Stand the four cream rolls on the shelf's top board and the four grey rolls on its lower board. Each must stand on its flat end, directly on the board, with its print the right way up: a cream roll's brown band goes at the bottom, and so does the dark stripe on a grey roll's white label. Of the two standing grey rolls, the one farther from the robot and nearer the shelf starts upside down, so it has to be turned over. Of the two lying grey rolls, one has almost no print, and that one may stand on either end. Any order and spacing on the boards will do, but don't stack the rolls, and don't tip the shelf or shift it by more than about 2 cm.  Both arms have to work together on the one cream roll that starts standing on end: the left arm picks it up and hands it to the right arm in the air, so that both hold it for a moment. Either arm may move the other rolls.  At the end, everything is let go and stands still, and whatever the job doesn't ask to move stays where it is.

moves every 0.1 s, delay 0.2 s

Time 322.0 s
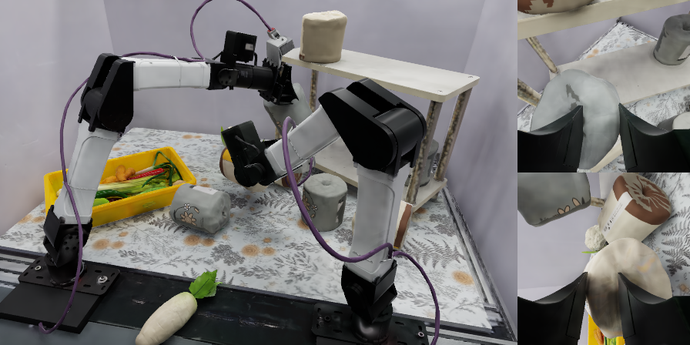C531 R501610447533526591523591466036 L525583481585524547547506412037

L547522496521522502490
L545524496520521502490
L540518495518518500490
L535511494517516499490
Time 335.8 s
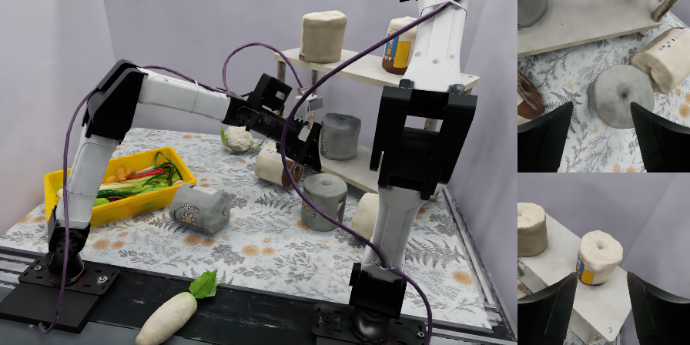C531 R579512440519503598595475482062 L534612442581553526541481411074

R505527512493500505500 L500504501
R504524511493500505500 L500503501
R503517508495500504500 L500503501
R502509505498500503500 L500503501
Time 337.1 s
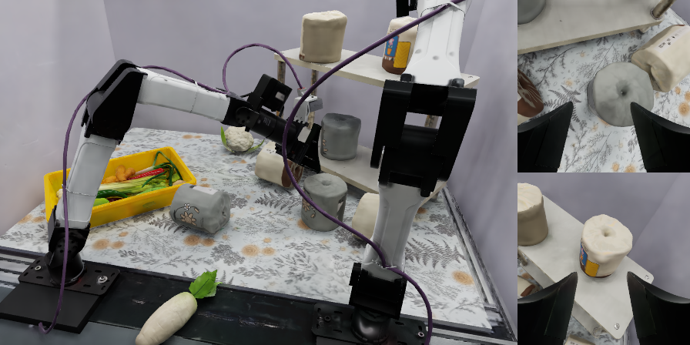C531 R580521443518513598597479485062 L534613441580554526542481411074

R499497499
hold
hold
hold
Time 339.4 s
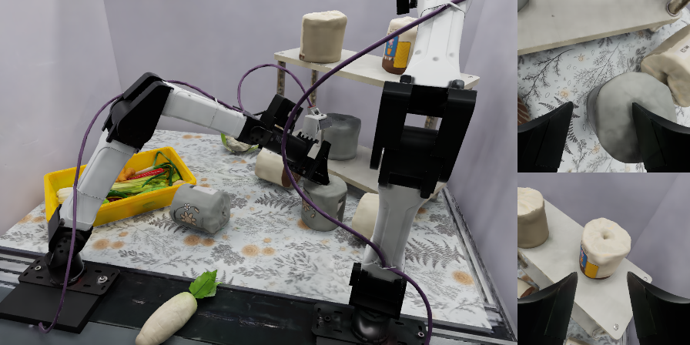C531 R579519442518510598596479485062 L541625444580555525542480411074

L502505499500500502460
L499507502500499503461
L499507502500499502464
L499507502500499502464
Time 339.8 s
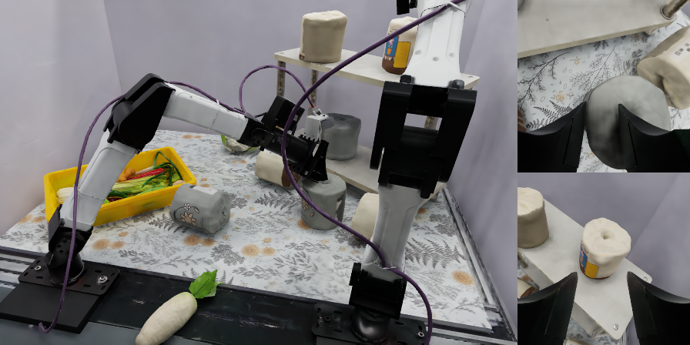C531 R579519442518510598596479485062 L543625443581553525541479411038

L499506501500499502464
L499506501
L498496501
L498486501
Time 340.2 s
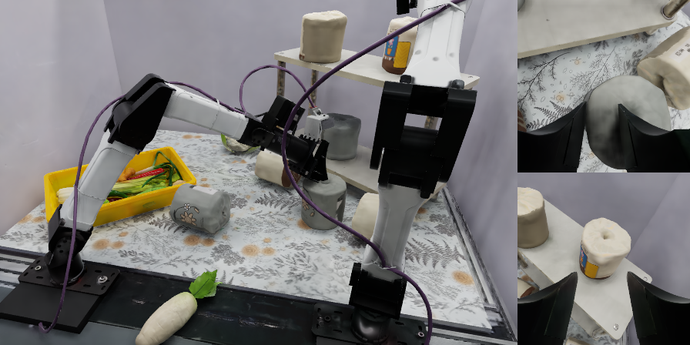C531 R579519442518510598596479485062 L543625443581553525541479411037

L498472500
L497458499
L499448499
L502439499501501496490
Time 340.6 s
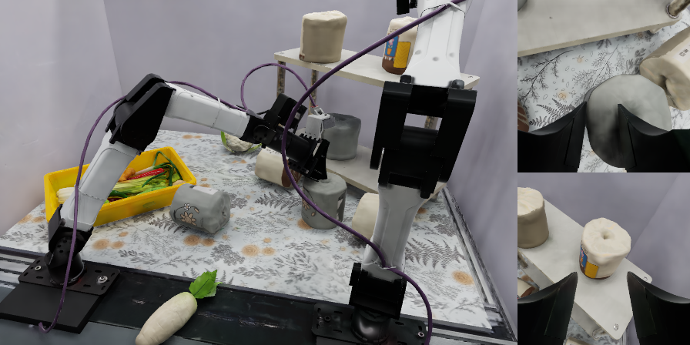C531 R579519442518510598596479485062 L542625443579556525543480412036

L503446499502501494490
L502457498502501494490
L501467497502501494490
L501468498502501494490
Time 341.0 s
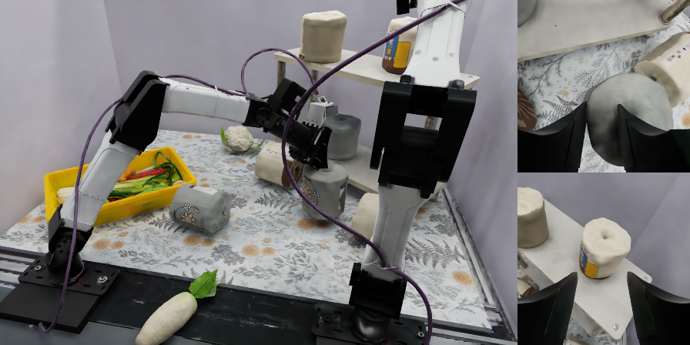C531 R579519442518510598596479485062 L542618444576559525544480412035

L504465499503501493490
L504464500503502492490
L505465499503502492490
L505466500503501492490
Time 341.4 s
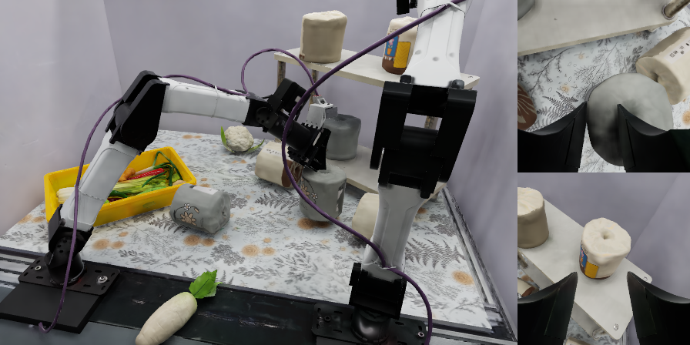C531 R579519442518510598596479485062 L541619443575561525545480413035

L505468498503502492490
L504471499503502493490
L504478500502501494490
L504490500501501497490
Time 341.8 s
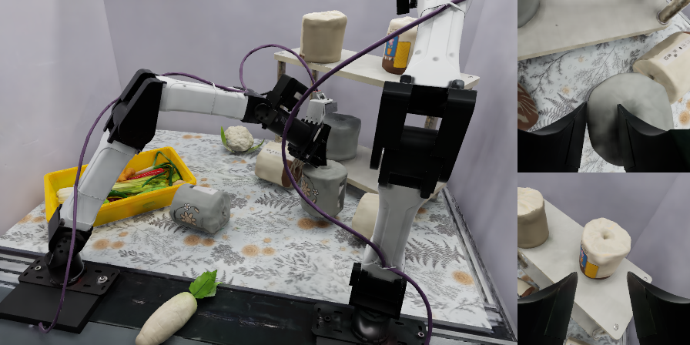C531 R579519442518510598596479485062 L541614443577559525544480412035

L503502500
L500510500
L499512500
L499512500
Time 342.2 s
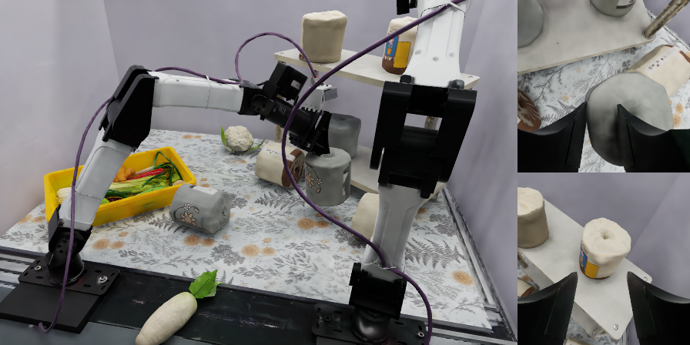C531 R579519442518510598596479485062 L542607443580554526542480411035

L500512500
L500511500
L499511500
L499511500
L499511500
L495505503497498500490
L491500505494497499490
L482498509490495496490
L474496513485492492490
R495503501500499503511 L465493518482489488490
R489506502501499507511 L463478519481488483490
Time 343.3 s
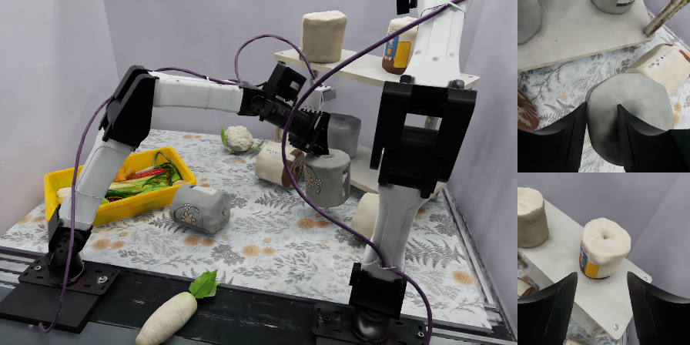C531 R579519442518510598596479485062 L541610444580555524542476413035

R480512503502498513508 L468462517483488477490
R470512503504497519500 L473454514484488474490
R463510503507497523500 L475455511484489473490
R462508504510498526500 L474461509483490474490
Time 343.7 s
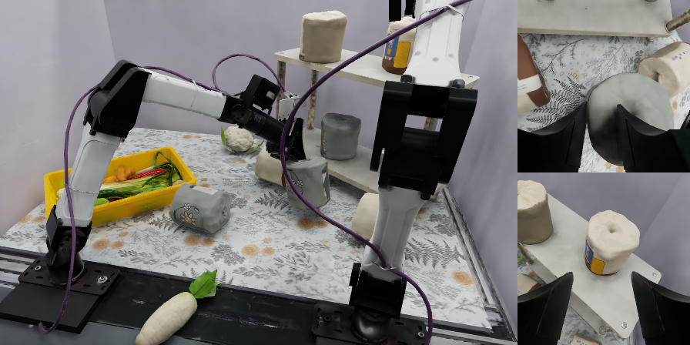C531 R577525444515515598598485487073 L528615450580555524552458426035

R462510506511499527500 L473466509483490474490
R463511509511500529500 L471468510482491475490
R465511511511500529500 L471466510483491474490
R465511512512501530500 L471463509483491474490
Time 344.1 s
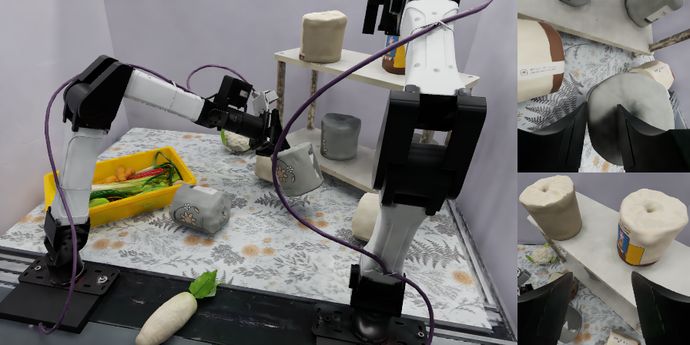C531 R564534445508516598599508491073 L519612455586543527550437441034

R466513512512501530500 L471462509484491473490
R464513512513501530500 L471461508484492473490
R464513512513501530500 L470462509484493473490
R464513511514501531500 L469464509484493474490
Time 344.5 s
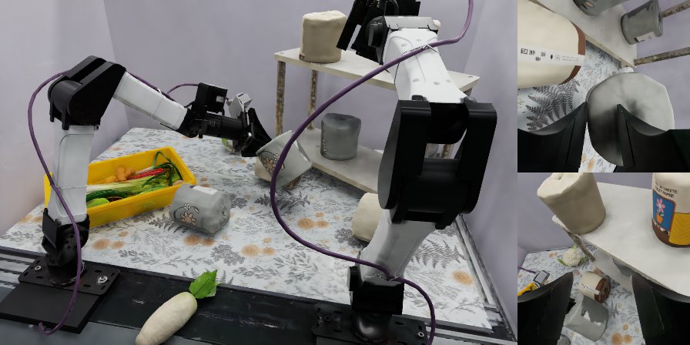C531 R552545448502515599594535493073 L509610459589532531543419460034

R464514510514500531500 L468466510484493474490
R464515508514500531500 L469467509484493475490
R464515505514500531500 L469468510484493475490
R463515502514500532500 L469471512484493475490
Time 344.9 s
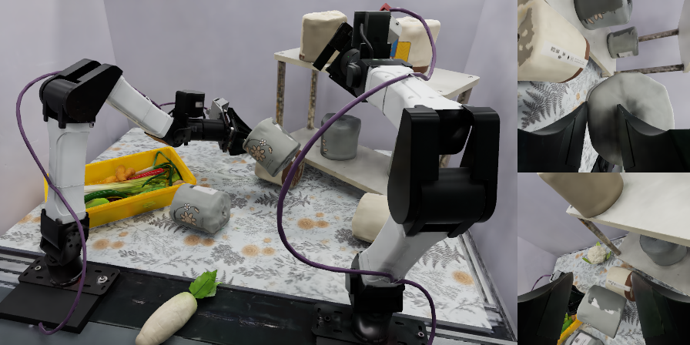C531 R540557450498512599583556495073 L501607464591522535531408476034

R464514498514500532500 L471477512484493477490
R465514496514500532500 L474484513484494480490
R468512493513500531500 L480492510486495484490
R470514493512500531500 L485500508487497488490
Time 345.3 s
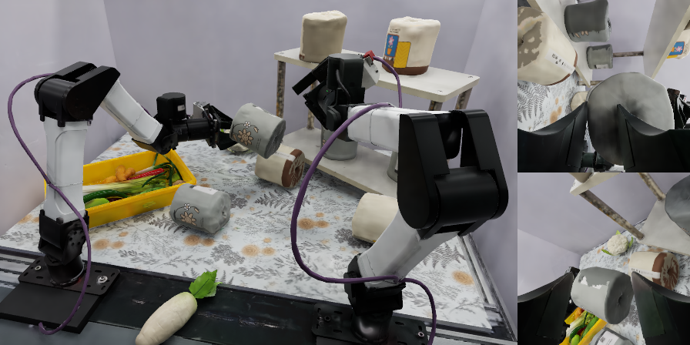C531 R526573450492508599563577499073 L490600470590507542510401494034

R474513495510500529500 L490503504490498492490
R478512496509500526500 L493502501493499494490
R484502502508501522500 L495502500496499496490
R489495506508501518500 L495503499496499497490
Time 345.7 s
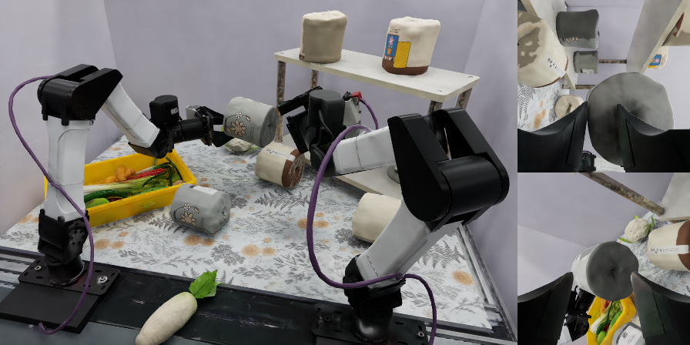C531 R515584447489501599542591504073 L487599473590501544500400503034

R494488507507501513500 L495505500496499498490
R497489504506501509500 L495506500496498499490
R498490501505501506500 L496506501497498499490
R498493500503501504500 L497504501
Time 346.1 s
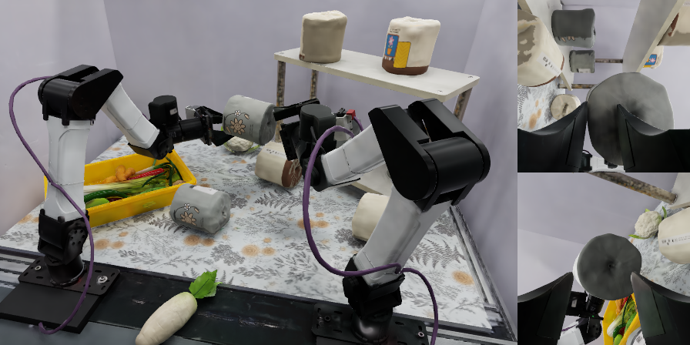C531 R512586449490496599529595507073 L486598472590500544497400504034

R498497500 L499501502
R498500500 L499499502
L500499502
hold
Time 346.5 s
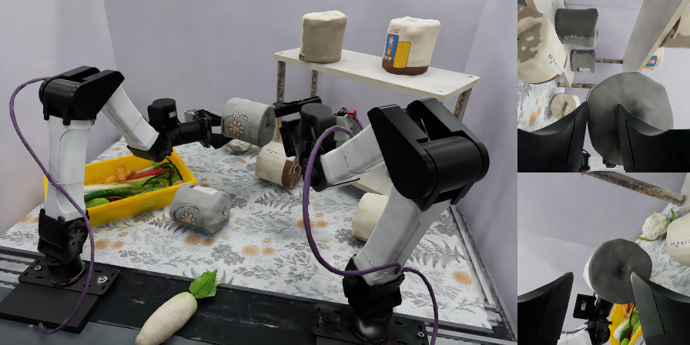C531 R512584449491493599526596510073 L486600472590500545497400507034

hold
hold
hold
hold
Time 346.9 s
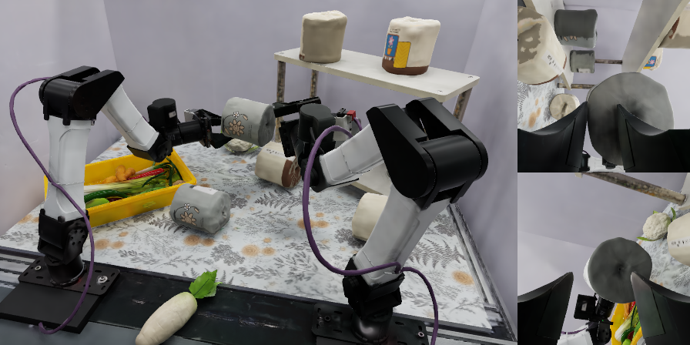C531 R512584449491492599525596510073 L486600472589500545496400507034

hold
R494502509500498499500
R490503517500497498500
R485502520500497497500
R483491519502497498500
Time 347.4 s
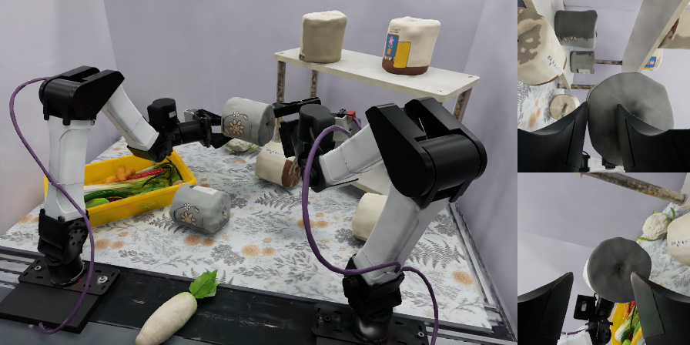C531 R511586449491494599525596508073 L486599472589500545496400507034

R482478515505498500500
R482476513506498500500
R485479513505499500500
R489483514503499499500
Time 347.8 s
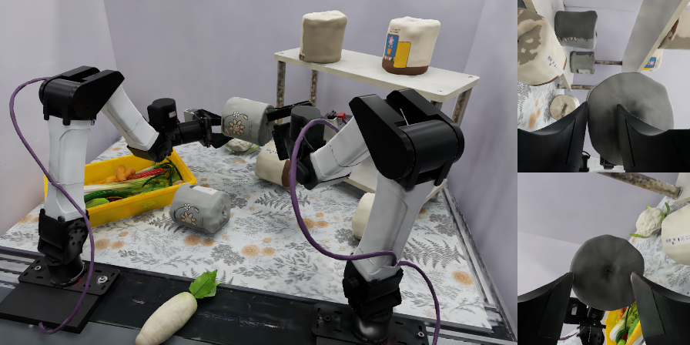C531 R507589454489497599526596506073 L486600473589500546496400507034

R492482515503500499500
R492482515503500499500
R489483514503500499500 L501500498
R487487512 L501500498
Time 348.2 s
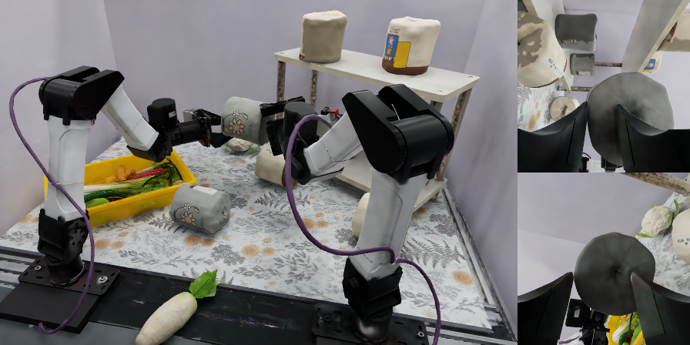C531 R504587457489495599526596507073 L485599473588500547496400507034

R490490508 L500500498
R492491506 L501500498
R492492504501498498460
R492492503501498498460 L501500498
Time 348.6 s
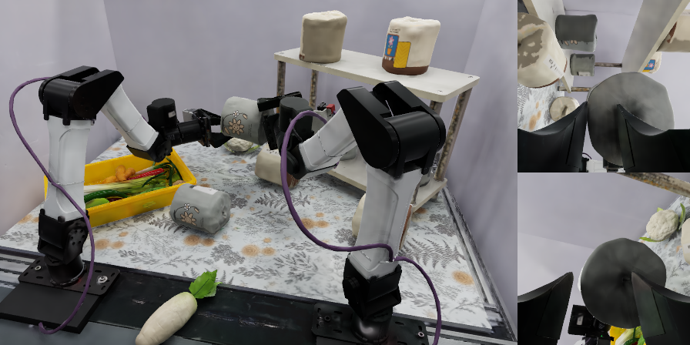C531 R502585460491494599525596508073 L485600474588500547496400506034

R492491504501498498460
R490494503500497499460 L501497499
R490493503501497499461 L501497499
R491493502501497499461 L502497498
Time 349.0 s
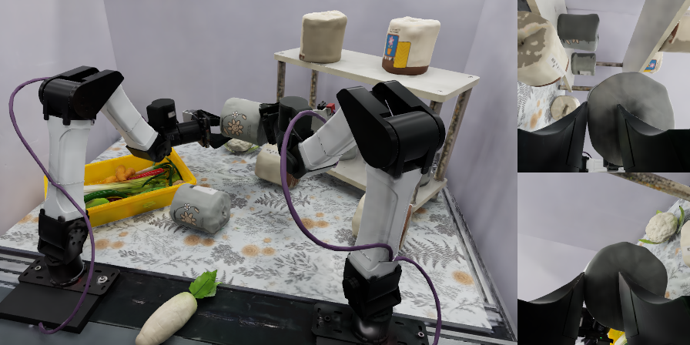C531 R503585461492494599526596508040 L485600474588501547497400508034

R493494501501497499461 L502497498
R497494499501497499490 L502497498
R497495498501497500490 L503498498
R497495498501497500490 L502498498
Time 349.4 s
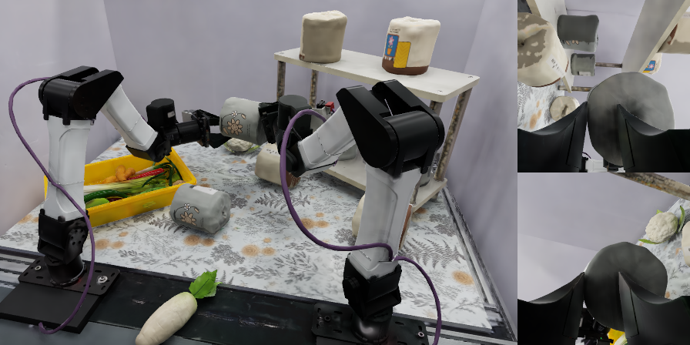C531 R502585461492494599527596508040 L484600474588501547497400508034

R497495498501497500490 L502498498
R497495498501497500490 L502498498
R497496498501497500490 L502498498
R497496498501497500490 L502498498
R497496498501497500490 L502498498
R497496498501497500490 L502498498
R497496498 L502498498
R497496498 L501498498
R497497498 L501499498
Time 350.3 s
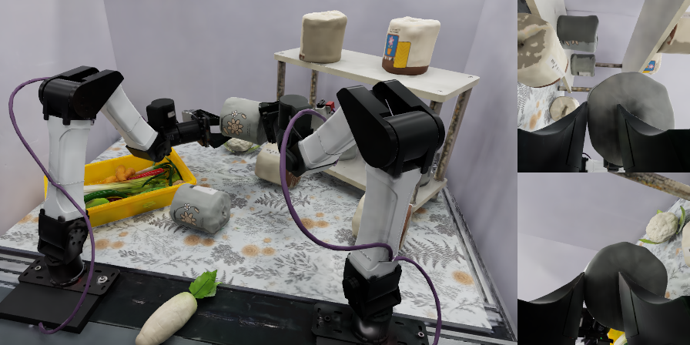C531 R503585461491494599527596508040 L484600474588500547496400508034

R497498498 L501499498
R497498498
R497499498
R497499498
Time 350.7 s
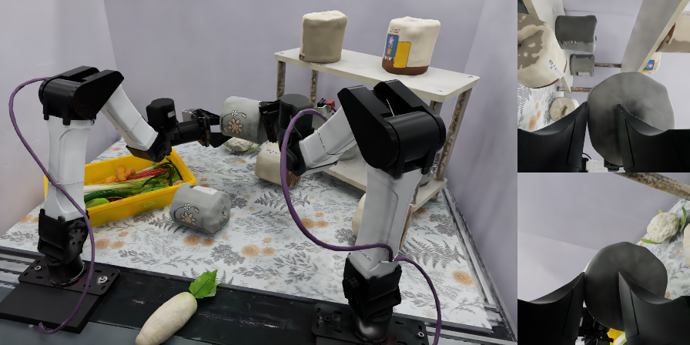C531 R503584461490494599527596509040 L484599474588500547496400507034

R497499499
R497499499
R497499499
R497499499
R497499499
R497499499
R497499499
R497499499
R497499499 L500500499499501501527
R497499499 L500500499499501501527
R497499499 L500500499499501501525
R498503500 L499499500
R499503500 L498499501
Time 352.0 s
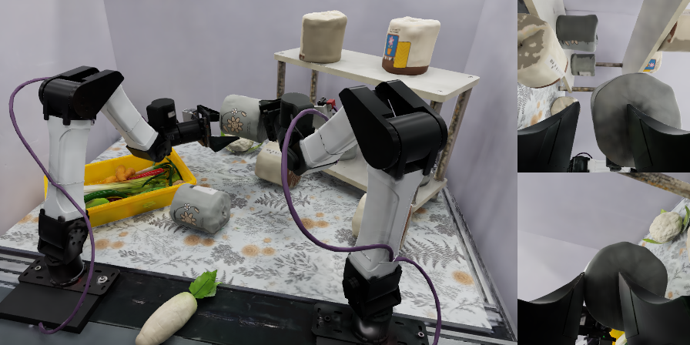C531 R502583461490493599527596510040 L485600474588500547497400506056

R500502501 L497499501
R501502501 L492498503
R502501501 L487497504
R503501502 L482496505
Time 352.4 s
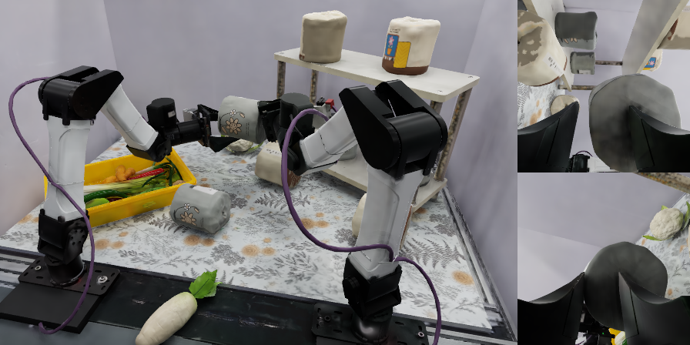C531 R501583460487493599527596510040 L485599473589500546497400506059

R504501502 L477496505
R506502503500503500490 L470496505
R508503504499504499490 L463498504498496500500
R511504505499505499490 L457500503498496500500
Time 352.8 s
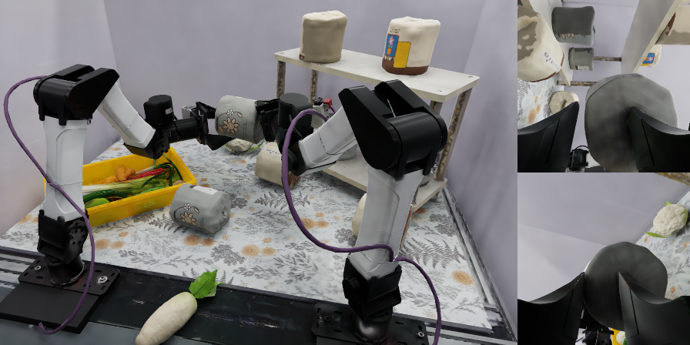C531 R499583459485492599526596511040 L483597471590500543497400505059

R513505506499507499490 L452500504498495500500
R514503506499507499490 L455501505498495500500
R513502505499507499490 L460502504497495500500
R511501503500505499490 L471502507497495500500
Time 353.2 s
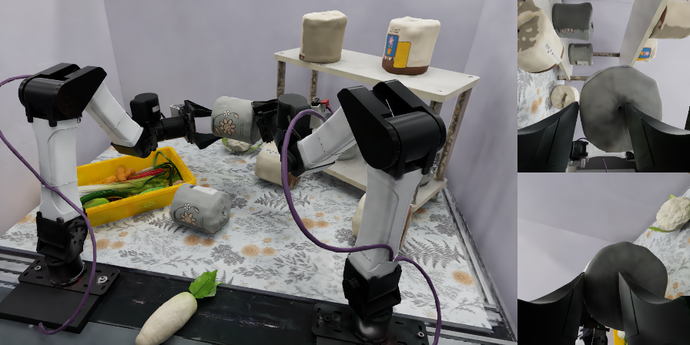C531 R498583459482493598525596512040 L475596469591500542497400505059

R508498502500503499490 L478504508497495500500
R504493500 L484510510496495500500
R501491499503500502490 L485513512495494500500
R499491498503499502490 L485513513495493500500
